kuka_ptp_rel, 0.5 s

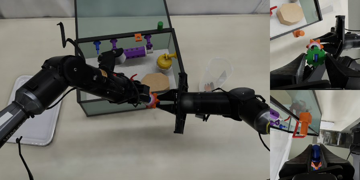R joints 15 84 -36 87 50 43, 249 -55 202, 21 86 -46, -97 15 -17, 14. L joints -34 87 -70 -37 56 -4, 242 1 263, 5 -62 -78, -26 -76 59, 41. Camera 3 4 852, 40 1 -92, -2 -100 -1

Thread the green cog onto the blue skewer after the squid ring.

R: GRIP(0.0)
L: PTP_REL {A1 -1.15, A2 1.23, A3 0.58, A4 -0.50, A5 -2.16, A6 0.34}
L: GRIP(0.0)
